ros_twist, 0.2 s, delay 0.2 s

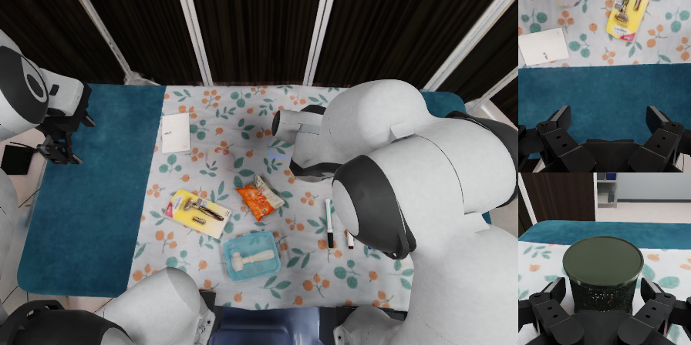R 520 -252 70, 9 -90 -42, -99 -10 0, 85. L 349 464 300, -4 0 -100, -100 -2 4, 85. Camera 98 36 890, 35 5 -94, 11 -99 -2

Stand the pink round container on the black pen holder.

right_twist: {linear: {x: -0.009, y: 0.083, z: 0.010}, angular: {x: 0.02, y: -0.01, z: -0.02}}
right_gripper: {position: 0.085}
left_twist: {linear: {x: 0.000, y: 0.000, z: 0.000}, angular: {x: 0.00, y: 0.00, z: 0.00}}
left_gripper: {position: 0.085}
